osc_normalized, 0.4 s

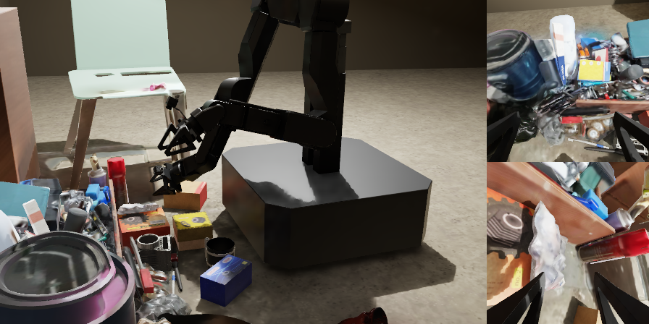R 582 -145 176, 74 -44 -52, 2 -75 66, 52. L 606 282 461, 84 10 -53, 2 -99 -16, 99. Base. Camera 836 1656 926, -29 -89 -34, -95 31 0

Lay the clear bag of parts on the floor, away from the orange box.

[0.010, -0.006, -0.058, -0.021, -0.003, -0.005, -0.02, 0.002, 0.001, 0.003, -0.001, 0.005, 0.001, -0.98, 0.000, 0.000, 0.000]
